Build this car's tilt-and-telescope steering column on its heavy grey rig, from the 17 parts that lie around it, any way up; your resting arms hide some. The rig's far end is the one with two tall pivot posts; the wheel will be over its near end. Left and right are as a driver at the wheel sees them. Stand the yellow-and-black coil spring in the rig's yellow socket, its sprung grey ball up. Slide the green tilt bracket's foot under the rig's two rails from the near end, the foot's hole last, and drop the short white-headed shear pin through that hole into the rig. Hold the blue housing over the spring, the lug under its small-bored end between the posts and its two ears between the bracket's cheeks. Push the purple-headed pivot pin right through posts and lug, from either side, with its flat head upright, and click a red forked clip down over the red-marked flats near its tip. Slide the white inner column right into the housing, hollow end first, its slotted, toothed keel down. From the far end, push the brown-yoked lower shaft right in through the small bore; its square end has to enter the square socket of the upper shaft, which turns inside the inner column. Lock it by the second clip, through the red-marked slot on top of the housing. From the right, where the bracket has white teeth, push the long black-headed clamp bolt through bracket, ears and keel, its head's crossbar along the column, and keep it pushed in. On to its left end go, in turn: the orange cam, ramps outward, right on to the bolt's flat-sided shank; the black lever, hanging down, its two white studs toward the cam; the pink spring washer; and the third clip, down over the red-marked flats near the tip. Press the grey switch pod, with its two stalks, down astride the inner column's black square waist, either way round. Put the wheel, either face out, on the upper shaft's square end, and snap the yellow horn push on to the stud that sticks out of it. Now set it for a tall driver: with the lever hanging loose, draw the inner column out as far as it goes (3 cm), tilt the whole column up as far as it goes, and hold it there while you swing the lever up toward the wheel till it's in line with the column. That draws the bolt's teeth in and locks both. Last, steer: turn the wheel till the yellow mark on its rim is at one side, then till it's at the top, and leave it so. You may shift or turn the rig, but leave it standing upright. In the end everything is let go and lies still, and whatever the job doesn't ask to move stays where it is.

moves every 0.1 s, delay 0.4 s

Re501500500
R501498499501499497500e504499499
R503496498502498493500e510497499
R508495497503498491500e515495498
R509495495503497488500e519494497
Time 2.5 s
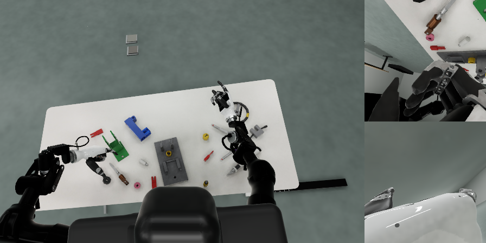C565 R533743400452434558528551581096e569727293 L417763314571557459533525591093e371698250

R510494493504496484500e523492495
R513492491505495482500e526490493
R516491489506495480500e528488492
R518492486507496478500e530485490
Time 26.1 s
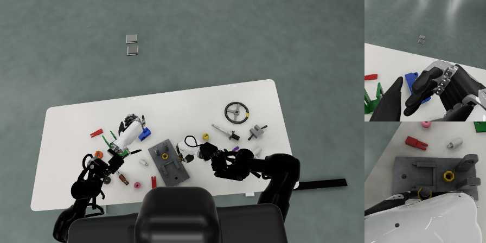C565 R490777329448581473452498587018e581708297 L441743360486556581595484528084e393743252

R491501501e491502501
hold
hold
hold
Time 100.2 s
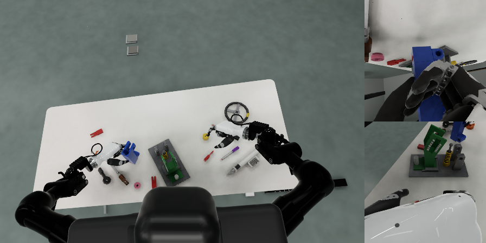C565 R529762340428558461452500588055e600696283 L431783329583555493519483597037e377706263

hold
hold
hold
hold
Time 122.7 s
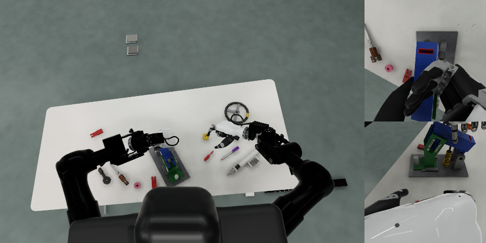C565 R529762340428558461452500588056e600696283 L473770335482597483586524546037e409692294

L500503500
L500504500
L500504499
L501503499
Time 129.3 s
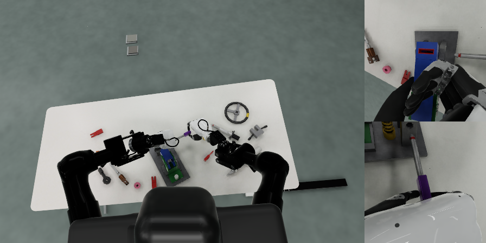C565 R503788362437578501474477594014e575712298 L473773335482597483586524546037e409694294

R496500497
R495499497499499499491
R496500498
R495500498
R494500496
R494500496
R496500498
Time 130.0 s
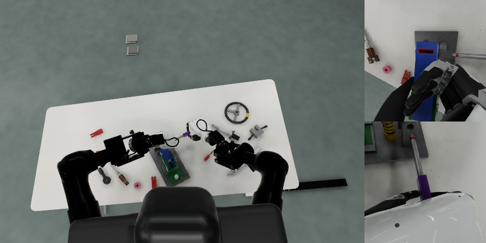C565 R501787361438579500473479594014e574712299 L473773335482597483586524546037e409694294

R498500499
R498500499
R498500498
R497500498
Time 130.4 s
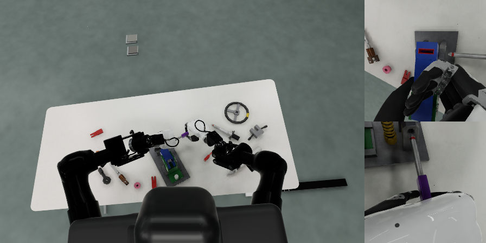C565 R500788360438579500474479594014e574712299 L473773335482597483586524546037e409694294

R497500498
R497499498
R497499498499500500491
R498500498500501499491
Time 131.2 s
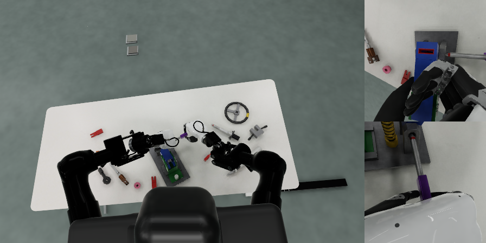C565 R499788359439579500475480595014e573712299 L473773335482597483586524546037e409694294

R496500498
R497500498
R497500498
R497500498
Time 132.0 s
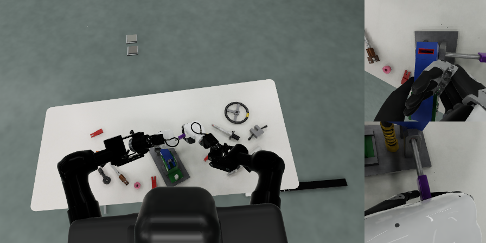C565 R496788357439579501475480595014e572712300 L473773335482597483586524546037e409694294

R494500497
R494500496
R492499495
R490499494
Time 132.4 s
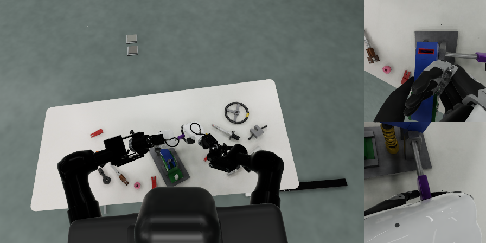C565 R495788357439579501475480595014e571712300 L473773335482597483586524546037e409694294

R488499493
R500500500500500500491
R500500500
hold
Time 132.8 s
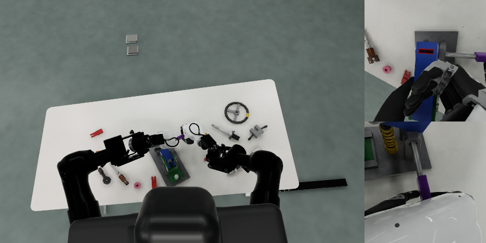C565 R494788357440580502476480595014e570713300 L473773335482597483586524546037e409694294

hold
hold
R498499498500500499491
R498499498
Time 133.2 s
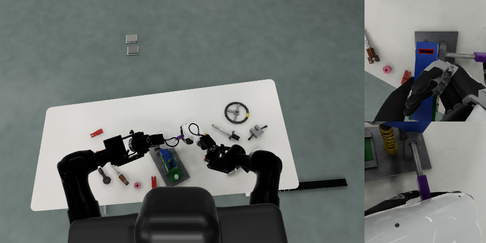C565 R494788357440580502476480595014e570713300 L473773336482597483586524546037e409694294

R497499498501501499491
R497499497
R496500497500500501491
R495501497499500502491
R495501497499499502491
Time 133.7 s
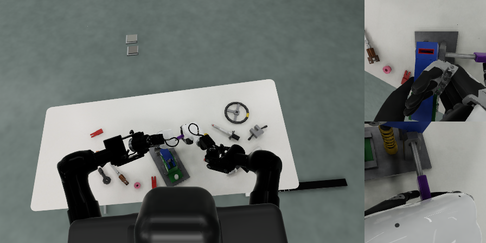C565 R494788357441581503477480595014e570712300 L473773336482597483586524546037e409694294

R494500497499498502491
R493499497
R500500500500500500491
hold
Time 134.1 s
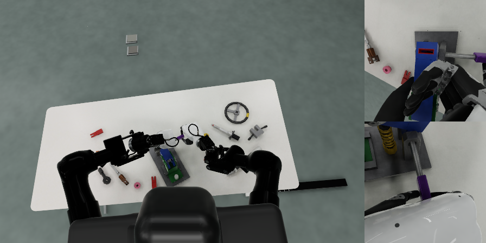C565 R494788356441580504478479595014e570713300 L473773336482597483586524546037e409694294

hold
hold
R501500501
R502500501
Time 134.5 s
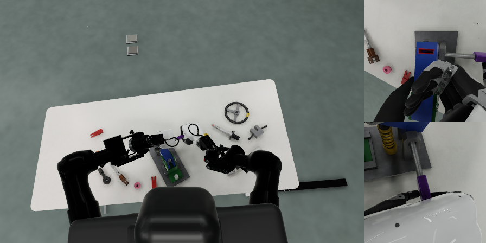C565 R494788357440580503478480595014e570713300 L473773336482597483586524546037e409694294

R504500502
R505500503
R504500503
R503500502
R502500501
R502500501
R502500502
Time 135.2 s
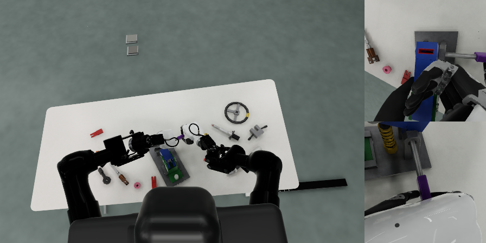C565 R495788357440580503477480595014e570713300 L473773335482597483586524546037e409694294

R502500502
R502500501
R502500501
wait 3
R501499500498499500491
R501498499496497499491
R499497499498497499491
R497498499
R495499498
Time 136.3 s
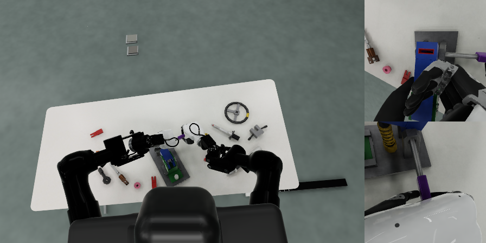C565 R495788357440580502477481596014e570712300 L473773335482597483586524546037e409694294

R493499496
R491499496
R491499495
R490499495
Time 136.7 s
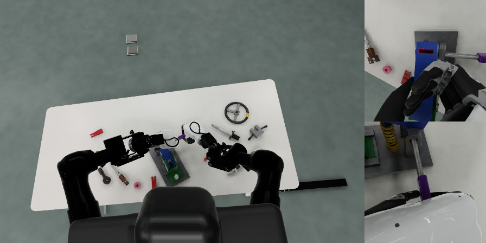C565 R496788357441581499475483595013e571712300 L473773335482597483586524546037e409694294

R489499494
R500500500500500500491
hold
hold
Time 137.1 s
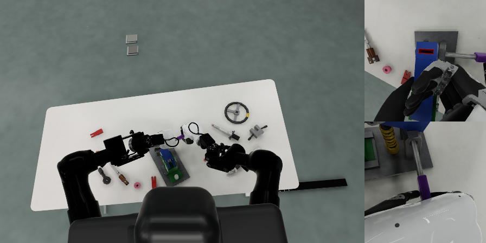C565 R495788357442581500477483596013e570712301 L473773335482597483586524546037e409694294

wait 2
R498499498500500499491
R497499498
R497499498501501499491
R497500497
R496500497499500501491
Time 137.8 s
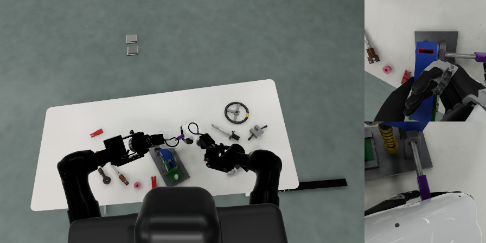C565 R495788356442581501477483596013e569712301 L473773335482597483586524546037e409694294

R496501497
R495501497
R500500500
hold
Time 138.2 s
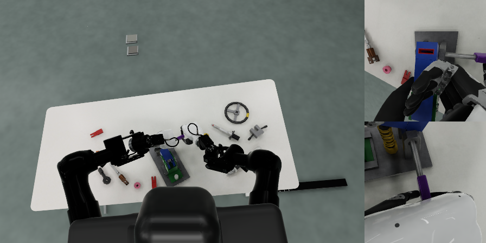C565 R495788356443582502478482596013e569712301 L473773335482597483586524546037e409694294

hold
hold
hold
R501500500
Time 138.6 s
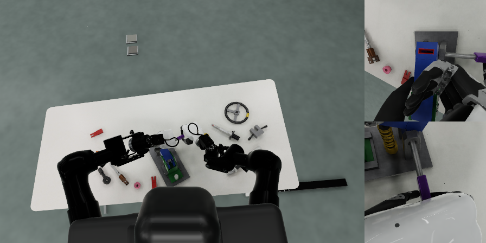C565 R495788356442581501478483596013e569712301 L473773335482597483586524546037e409694294

R502500501
R504500502
R504500503
R504501503
R503501502
R503500502
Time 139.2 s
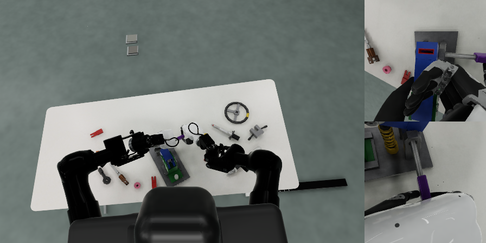C565 R495788356442581501478483596013e570712301 L473773335482597483586524546037e409694294

R503500502
R503500502
R502501501
R502500501
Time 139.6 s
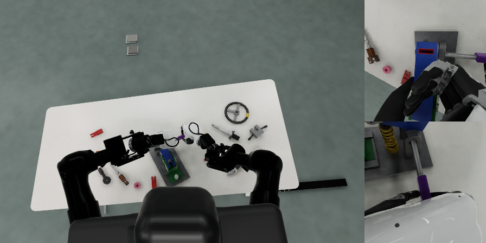C565 R495788357442581501477483596013e570711301 L473773335482597483586524546037e409694294

hold
R500499502500497498491
R499497502498494496491
R498498501499495498491
R497499499
R494500496
R492500495
R491500495
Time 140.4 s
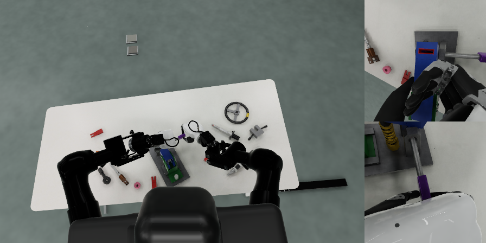C565 R496788358444583497473485595013e570710301 L473773335482597483586524546037e409694294

R491500494
R490499494
R490499494
R488499493
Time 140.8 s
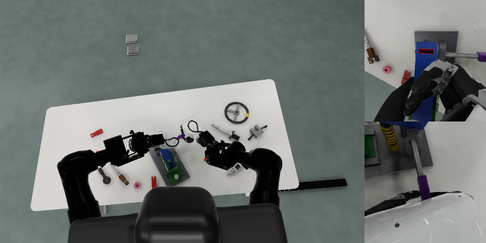C565 R495788357444583497473485595013e569710301 L473773335482597483586524546037e409694294

R486499492
R485499491
R500500500500500500491
R500500500
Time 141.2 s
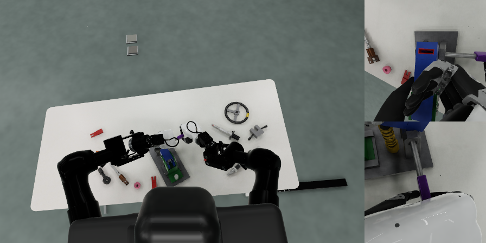C565 R494788357445583498474485595013e568711301 L473773335482597483586524546037e409694294

R498500499
R498500498
R498500498
R498500498
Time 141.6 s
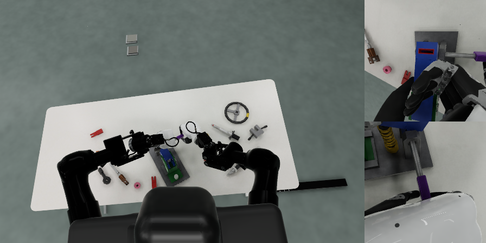C565 R494788357445584499475485596013e568711302 L473773336481597483586524546037e409694294

R498499498
R498499498
R498499498
R498499499
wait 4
R498499498501500499491
R498499498
R497499497501501499491
R497500497
R496501497499500501491
R496502497
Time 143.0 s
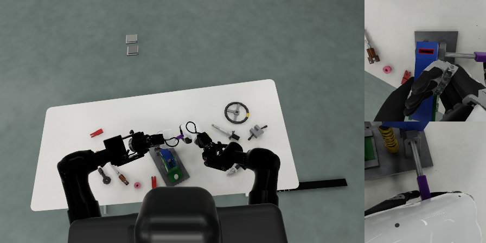C565 R494788357446584500475484596013e568710302 L473773336482597483586524546037e409694294

R495502497499499502491
R494501497
R500500500500500500491
hold
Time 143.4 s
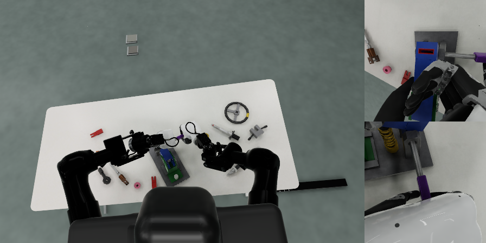C565 R494788357446584500476485596013e567710302 L473773336481597483586524546037e409694294

hold
hold
R501500500
R502500501
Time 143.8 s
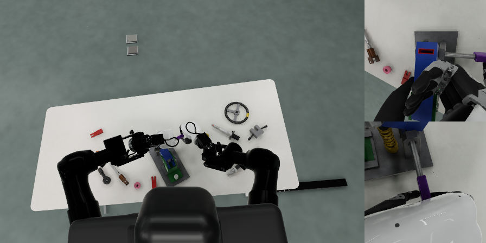C565 R494788357446584500476485596013e568711302 L473773336482597483586524546037e409694294

R504500502
R505500503
R504501503
R504501503
R504501503
R504501503
R504501502
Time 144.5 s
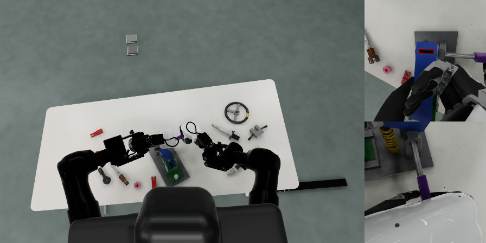C565 R494788357445584499475485596013e568710302 L473773336482597483586524546037e409694294

R504501502
R504501502
R503501502
R503501502
R503501502
R500501500497499501491
R497502499495498501491
R497501499497498501491
R496500497497498501491
R494500496496497501491
R492499496498498501491
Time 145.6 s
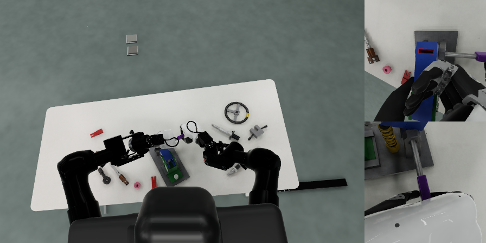C565 R495788357445583497475487596013e568710302 L473773335482597483586524546037e409694294

R490499495
R489499493
R487498492
R500500500500500500491
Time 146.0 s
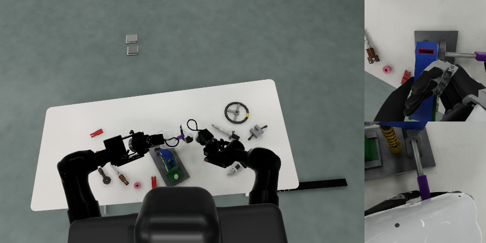C565 R494789357445583492474491596013e568710302 L473773335482597483586524546037e409694294

hold
hold
R498500499
R498500499
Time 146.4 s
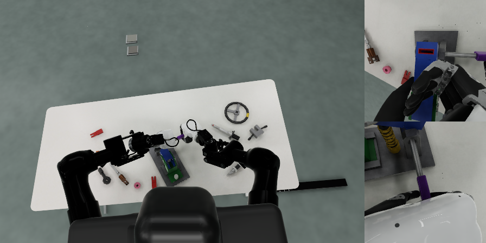C565 R494789357445583494475491596013e568710302 L473773335482597483586524546037e409694294

R498499498500500499491
R498498497
R497499497501501499491
R497500497500501500491
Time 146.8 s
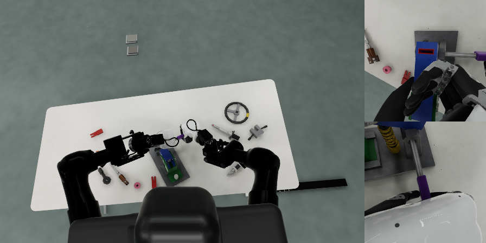C565 R494789357445583493475491596013e568710302 L473773335482597483586524546037e409694294

R496501497
R495501497499500502491
R494501497
R500500500500500500491
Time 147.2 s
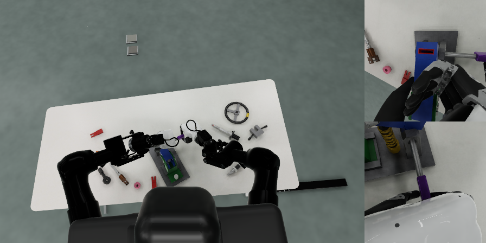C565 R494789357446584495477491597013e567710302 L473773335482597483586524546037e409694294

hold
hold
hold
R501500500
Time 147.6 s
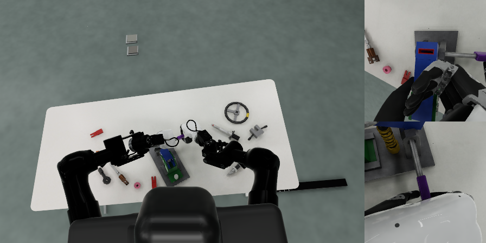C565 R494789357445583495477491597013e567710302 L473773335482597483586524546037e409694294

R502500501
R504500502
R505500503
R504501503
R502501501
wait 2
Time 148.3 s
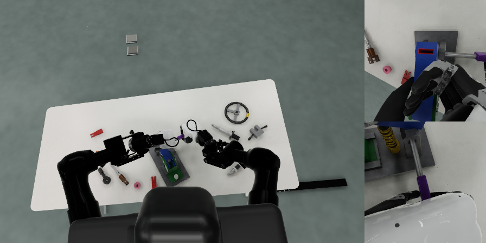C565 R495789357445583494477491597013e568710302 L473773335482597483586524546037e409694294

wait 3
R501499500500499499491
R502497499499498499491
R501497499499497499491
R499497498
R497498498
R497498498
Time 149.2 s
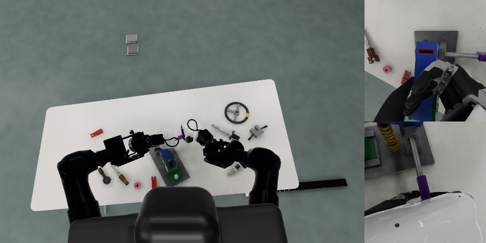C565 R496789357446584494476491597013e568710302 L473773335482597483586524546037e409694294

R496499497
R495499497
R493499496
R491499495
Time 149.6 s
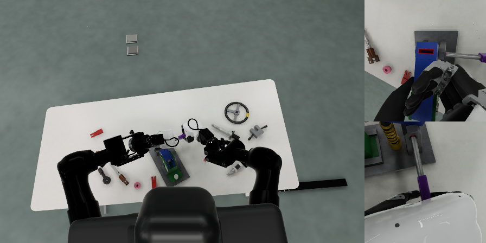C565 R496788357447584493475492596013e569709302 L473773335482597483586524546037e409694294

R490499495
R491499495
R490499495
R489499494
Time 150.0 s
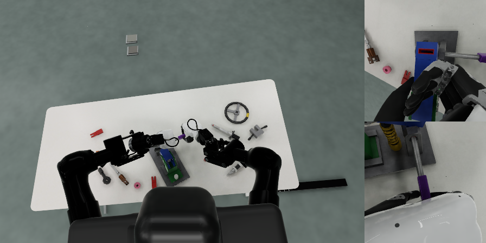C565 R496788357447584493475492596013e568709302 L473773335482597483586524546037e409694294

R487498493
R500500500500500500491
hold
hold
